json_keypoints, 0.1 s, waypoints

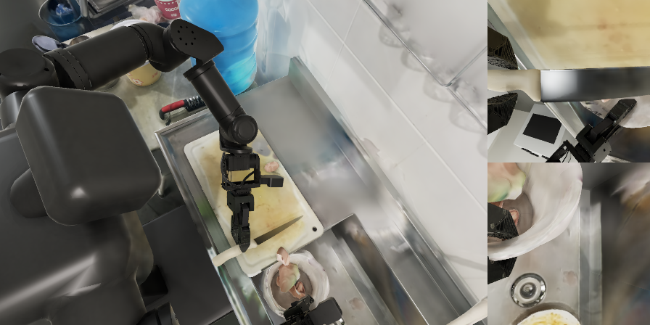R 333 -364 60, 50 -1 -87, -1 -100 1, 9. L 211 -119 192, -40 -74 -55, 5 -61 79, 32. Camera 172 -211 1080, 18 33 -93, 88 -48 0
{"right": {"points": [273.6, -362.6, 164.5, 333.5, -349.5, 60.3, 333.0, -378.5, 60.4]}, "left": {"points": [258.3, -30.4, 257.8, 211.9, -134.7, 212.6, 209.2, -102.8, 171.8]}}

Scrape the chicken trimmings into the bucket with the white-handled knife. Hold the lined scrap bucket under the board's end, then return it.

{"right": {"points": [272.9, -363.7, 164.2, 333.5, -354.2, 60.5, 333.2, -374.2, 60.5]}, "left": {"points": [251.9, -43.0, 240.1, 208.1, -139.1, 182.2, 206.9, -126.9, 166.4]}}
